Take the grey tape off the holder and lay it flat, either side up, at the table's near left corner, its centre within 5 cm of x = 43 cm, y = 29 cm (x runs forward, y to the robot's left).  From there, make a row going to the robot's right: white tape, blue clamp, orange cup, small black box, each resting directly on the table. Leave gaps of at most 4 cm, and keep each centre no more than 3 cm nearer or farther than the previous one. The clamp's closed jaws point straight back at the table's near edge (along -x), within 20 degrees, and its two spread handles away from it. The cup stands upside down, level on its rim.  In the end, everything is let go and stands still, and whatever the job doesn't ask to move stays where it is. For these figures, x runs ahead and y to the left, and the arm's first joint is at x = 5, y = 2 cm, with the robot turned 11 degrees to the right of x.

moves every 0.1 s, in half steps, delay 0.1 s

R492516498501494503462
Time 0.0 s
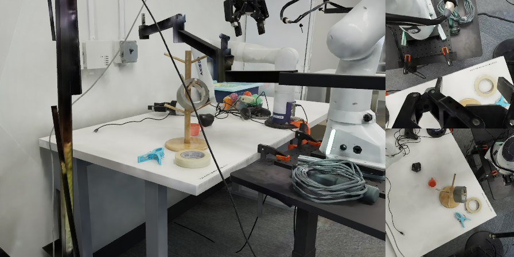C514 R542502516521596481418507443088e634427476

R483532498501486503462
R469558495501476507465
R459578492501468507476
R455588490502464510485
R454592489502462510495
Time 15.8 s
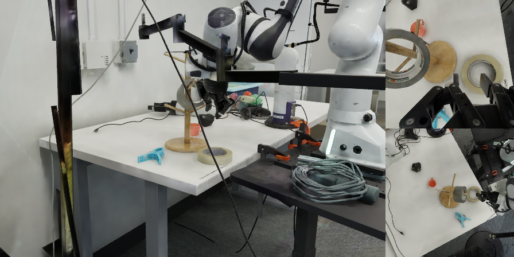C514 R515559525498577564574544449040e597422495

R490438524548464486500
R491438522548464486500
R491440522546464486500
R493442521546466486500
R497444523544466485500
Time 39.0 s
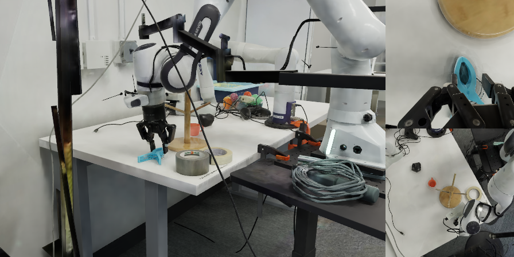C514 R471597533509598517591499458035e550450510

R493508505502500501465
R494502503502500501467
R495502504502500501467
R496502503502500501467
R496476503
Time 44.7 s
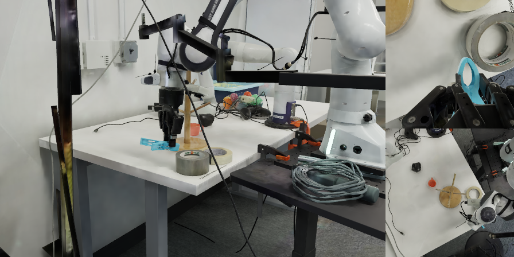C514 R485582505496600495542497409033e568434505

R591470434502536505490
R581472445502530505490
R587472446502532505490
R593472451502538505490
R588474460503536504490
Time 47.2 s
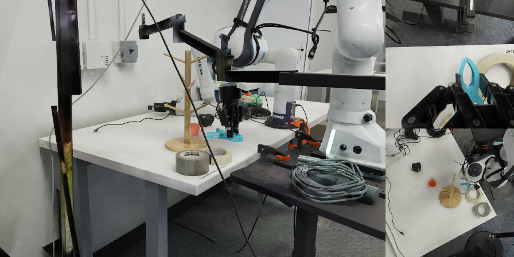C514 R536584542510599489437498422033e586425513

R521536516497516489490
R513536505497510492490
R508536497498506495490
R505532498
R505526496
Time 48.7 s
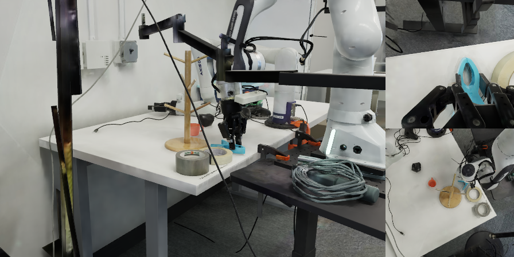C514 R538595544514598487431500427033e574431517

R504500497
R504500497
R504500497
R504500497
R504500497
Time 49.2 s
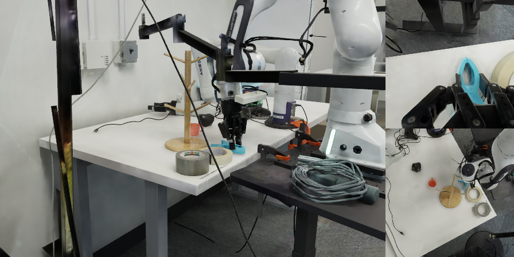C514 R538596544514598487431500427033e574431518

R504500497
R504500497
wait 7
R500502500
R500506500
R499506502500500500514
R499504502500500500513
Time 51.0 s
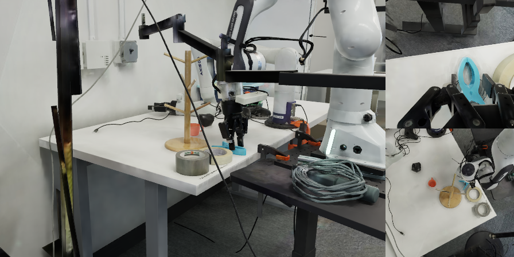C514 R538596544514598486431499427046e576430517

R489394512
R495386527502494505500
R498390538504490513500
R514424555508482524538
R530456568508472531538
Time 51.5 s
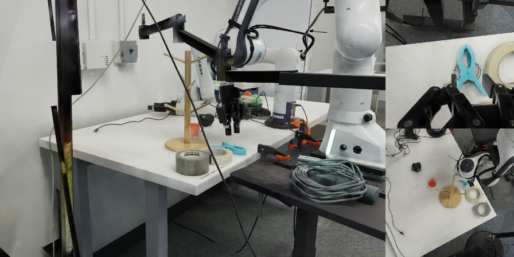C514 R535580552505599489437495423054e587425515

R534478581510466537535
R530490585511464540525
R516494587510464541516
R503494590512462542507
R487494595514460543500
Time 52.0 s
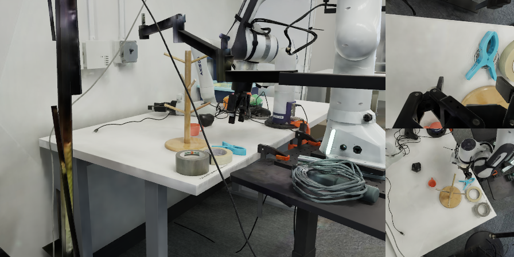C514 R540579565485599493453486413084e592424517

R469496603514458546500
R453498613515456549500e460526556
R442502616513454549500e456532567
R431504620512454551500e453538577
R428506620513456549500
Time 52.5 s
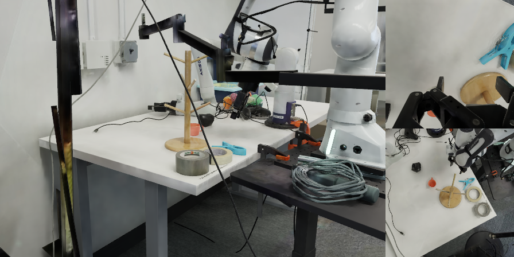C514 R535577581457590493483484403084e589427524

R427510615514458548500
R425512605513460545500
R441514575508470531500
R438516571508472529500
R437514564508472529500
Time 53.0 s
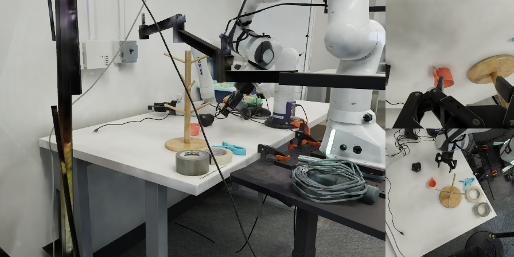C514 R526578595440579488505489401084e584433536

R442510555507476526500
R446512555505478525500
R452512549504480522500
R455512544504482522500
R458510537503484520500
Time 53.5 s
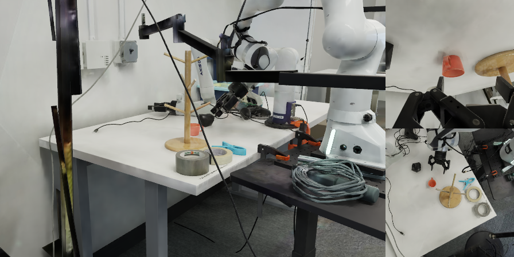C514 R518580603430570483519494402084e580439544

R464510531503486515500
R469508525501488512500
R471506521502490510500
R472504519502490510500
R473502517502490510500
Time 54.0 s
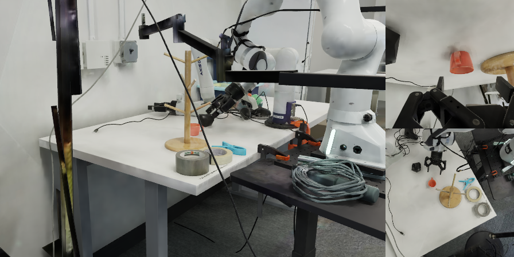C514 R514581607427565480525498403084e578444549

R475502518499490511500
R478502516500492509500
R485504512499494506500
R487504507498496504500
R489502503
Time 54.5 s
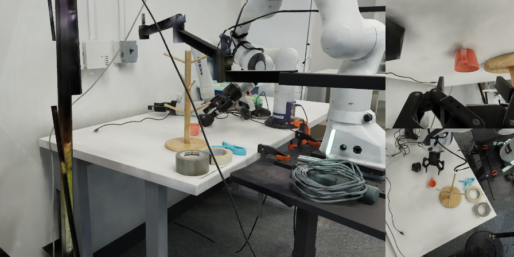C514 R512581609425563478528500404084e578446551

R489500503
R489498503
R492500503
R495502502
hold
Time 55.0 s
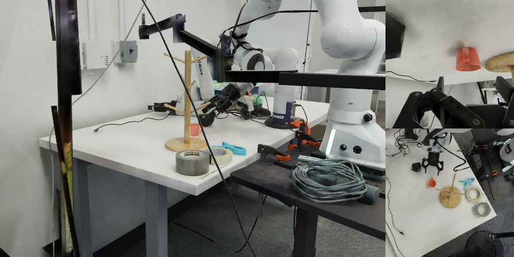C514 R511581609425562477529500404084e577447552

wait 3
R503498499
R504498497
R504498497
R504498497
R502498496
R502498496
R502498496
hold
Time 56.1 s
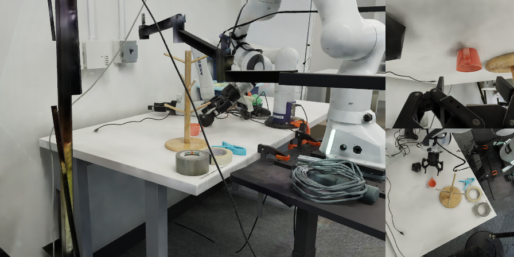C514 R511582610425562477529500404084e577447552

hold
hold
hold
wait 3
R480514487500496500500
R459532474500492500500
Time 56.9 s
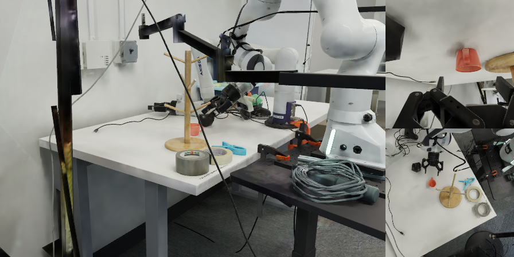C514 R510582609425561476530499405084e576448552

R460532477500492500500
R447550477503494499500
R441562483
R449558494
R454556501
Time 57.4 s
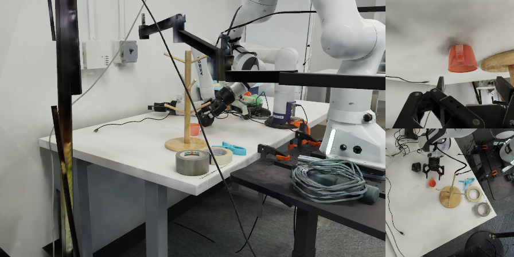C514 R503586602426561472534497406084e574450553

R461550507504502500500
R471542512506504501500
R478534516506504501500
R483530516507504499500
R484526514507504499500
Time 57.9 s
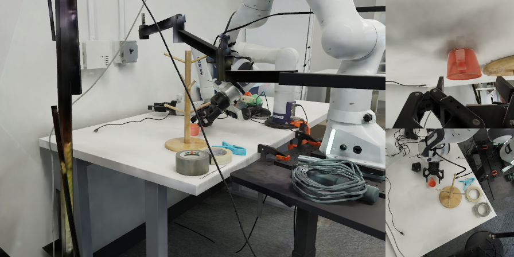C514 R500589601426561471534497406084e571453554

R485524515507504499500
R486524513507504499500
R486526513507504499460
R487526511507504499460
R489524508506502501460
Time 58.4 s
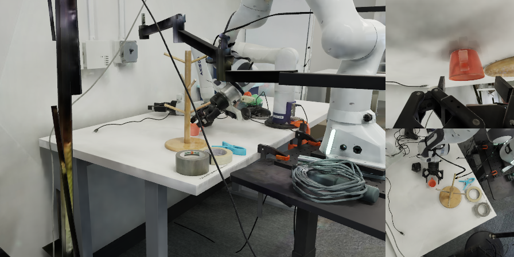C514 R499590602426561472533497406071e571454554

R493518505504500500460
R495510504504500502460
R501508503503500499460
R504508502503500499460
R504508500501500498460
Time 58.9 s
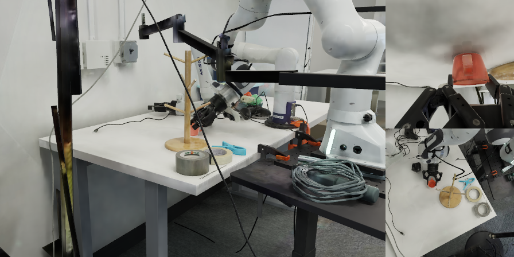C514 R497591603425561474532499405057e570455554

R504490500
R504472500
R504456500
R504438500
R506440497
R511450492
R516466486
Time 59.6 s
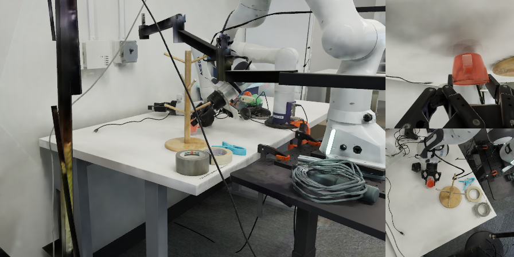C514 R495587605424560476532502405057e570453553

R521476482496498495490
R522480480496498495490
R517480484496498495490
R513482489
R505486494
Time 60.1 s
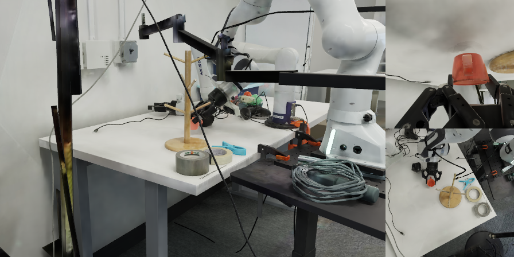C514 R498584603426562474533500406057e572451551

R502494496
hold
R498504499
R497506501
R496504503
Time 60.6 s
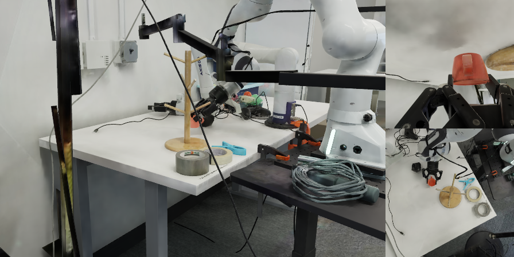C514 R498583602426562474533499406057e572449550

R496504503
R496504503
R496504503
R498504504
R497506505
R497504505
R497504505
R497502505
R497500505
R498500504
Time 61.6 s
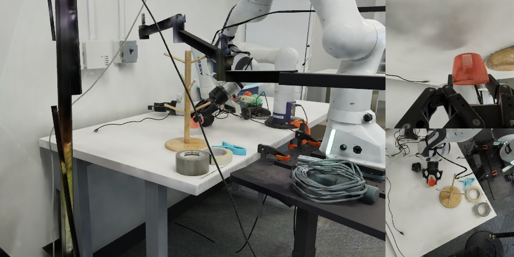C514 R498584603426562473533499406057e572450551

hold
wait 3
R513488498504498497490
R525474495508494493490
R556442488519488485490
R581410479527482478490
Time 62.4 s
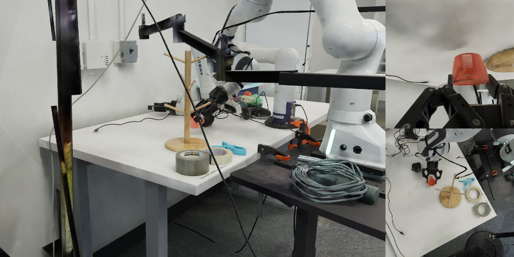C514 R501582604430565473538502407057e574446547

R600392469533478472490
R611384456536478469490
R609398451536480469490
R607416445534482470490
R585442450525488477490
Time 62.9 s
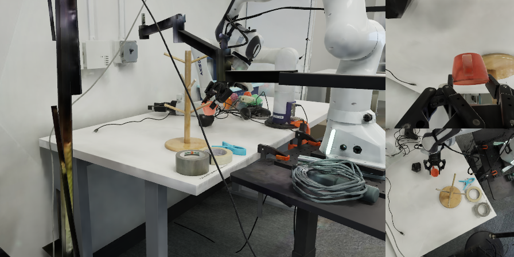C514 R517567602446581477553512416057e582434537

R584456451526486475490
R589466454530484473490
R571474463524488479490
R569474459526488480490
R572474456531484480490
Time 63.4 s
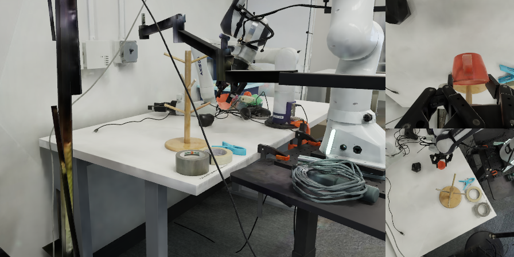C514 R530563598461591485565515425056e592426526

R576482454536480474490
R571486447536478474490
R556496441538478475490
R541506438540478476490
R527520435540476476490
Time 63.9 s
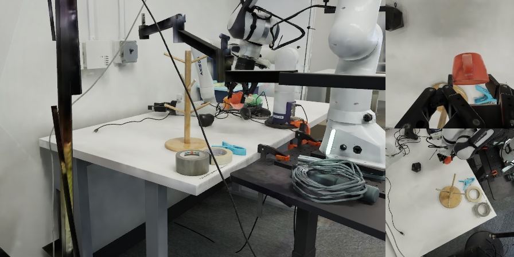C514 R544564592485599503581514443056e599423518

R515530431540476476490
R508536432539476477490
R506542436539476477490
R505546439539476477490
R501554437540474476490e468510522
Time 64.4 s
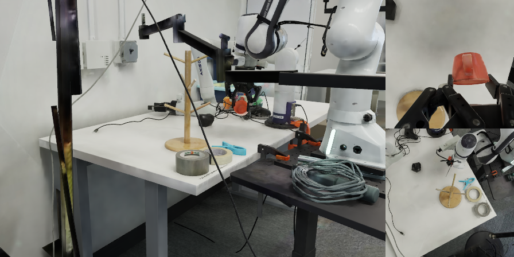C514 R546571583501597523591509459056e599422517

R498562434541472474490e453514525
R496570430542470472490e437520526
R495570441538472475490e429524528
R486566454533476479490e424528528
R475560469522486489490
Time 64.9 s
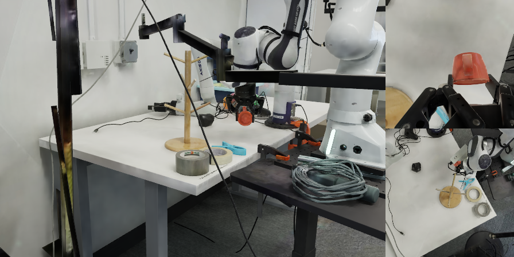C514 R549581574511590543597500475056e593425521

R473554482511494497490
R478550491
R484546492
R486538488
R487532486
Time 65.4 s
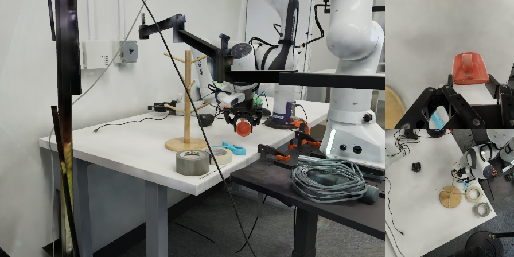C514 R548589574513587548597498477057e583429526

R485526485
R486524484
R486522484
R487522482
R487518482
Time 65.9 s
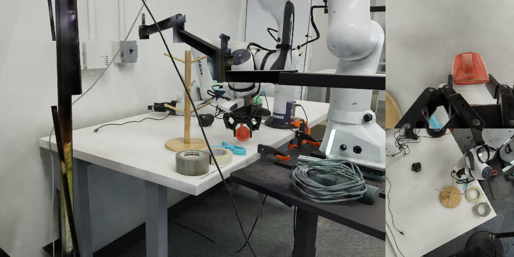C514 R548593574513587548597498477057e579432529

R488516480
R488510480
R488506480
R488502480
R488502480
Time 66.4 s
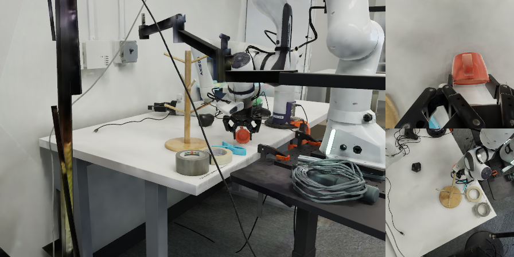C514 R547595574513587548597498477057e578433530

R488500480
R490500481
R494500486
R500500491
R505500496
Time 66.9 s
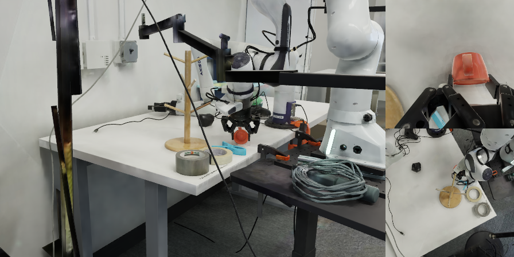C514 R545595572512587548597500477057e577433530

R505500498
R505500498
R505500498
R504500497
hold
hold
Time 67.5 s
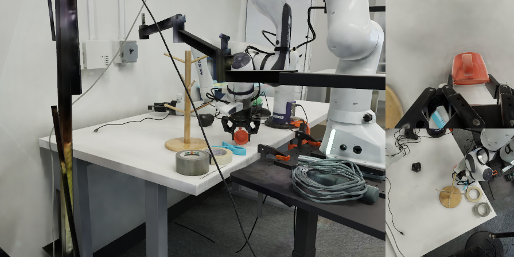C514 R546595572512587547597499477057e577433530

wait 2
R502502501
R501506503
R501504503499500502521
R501502503500500500521
R502502501500500500521
R502502501500500500515
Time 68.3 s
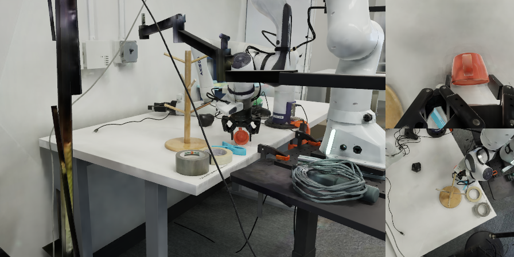C514 R546595572511587547597500477072e578433530

R502502501495500502505
R502502501487500502500
R501502503475500505500
R501502507463498506500
R501500512455498508500
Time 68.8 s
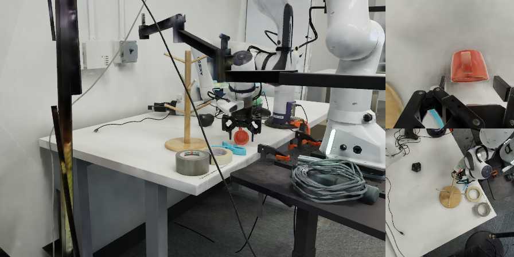C514 R546596570509592538597500476078e580433532

R496498516452496509500
R496498516452496511500
R498500508449494512500
R500504496446494513500e587506568
R500506491443492513500e603514579
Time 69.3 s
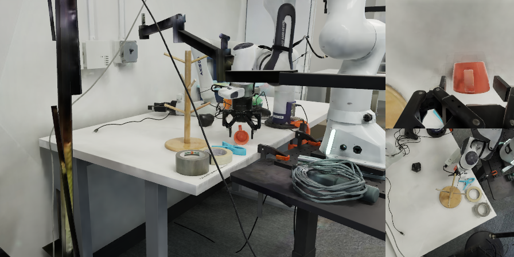C514 R545595573503599511597500474078e589433540

R503506490439492513500e616524590
R503506490436492514500e622538595
R492506489434494518500e618550598
R480504492435494520500
R469506491437494521500
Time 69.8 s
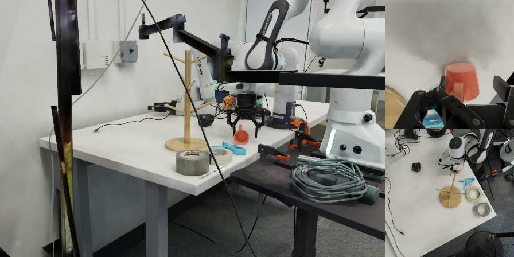C514 R550595574498598479597497475078e606437551

R464504488437494521500
R460502486437496521500
R460500486436496523500
R461496489438496524500
R461494489438498524500
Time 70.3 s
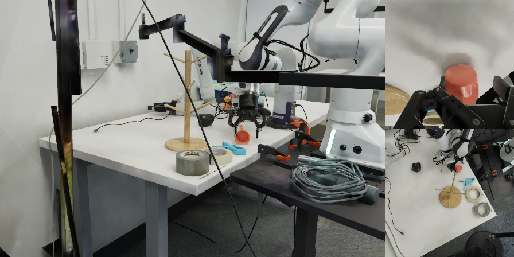C514 R550596574491585448597495476078e619448564

R462492491448498522500
R463492492456498520500
R466492491468498517500
R472492490478496516500
R476490490485496512500
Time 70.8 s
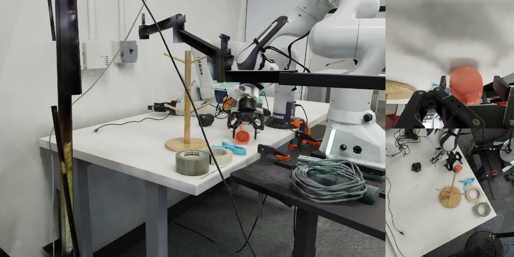C514 R548597574485572432597497476078e624459572

R480488487488496510500
R483486489488496510500
R483484489488496510500
R484488492492496507500
R487494495495496504500
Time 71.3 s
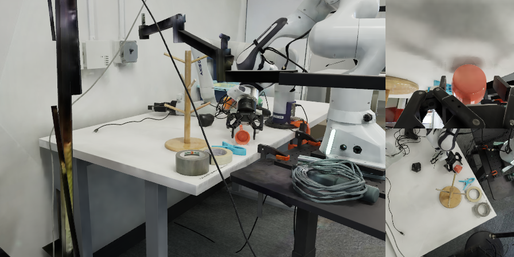C514 R547595573484569429597499476078e625461573

R489498494
R493500496
hold
hold
R505500503
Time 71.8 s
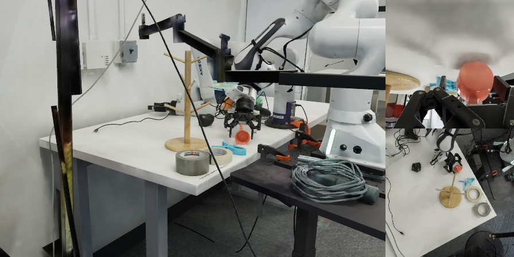C514 R545595572484568428598500478078e624462573

R505500503
R506500501
R504500500
R504500500
R504500500
R504500500
R504500500
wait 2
R503500499500500500460
R503502499500500500460
R501502498500500500460
